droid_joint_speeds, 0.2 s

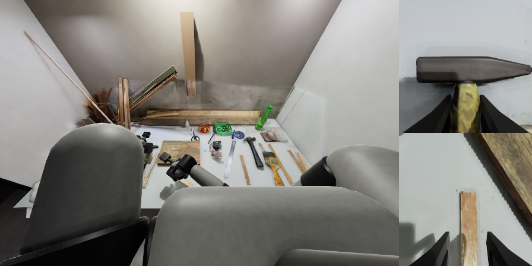R joints 10 -5 -59 -99 -15 71 -6, 351 209 66, 26 43 -87, 84 -54 -1, 33. L joints -14 33 -4 -67 19 46 -20, 538 418 14, 42 -2 -91, -4 -100 0, 25. Torso joints 709. Base. Camera 63 61 677, 70 0 -72, 0 -100 0

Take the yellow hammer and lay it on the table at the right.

[0.00, 0.00, 0.00, 0.00, 0.00, 0.00, 0.00, 0.63, 0.15, 0.30, -0.03, -0.58, 0.33, 0.42, 0.10, 1.00, 0.000, 0.000, 0.000, 0.00]
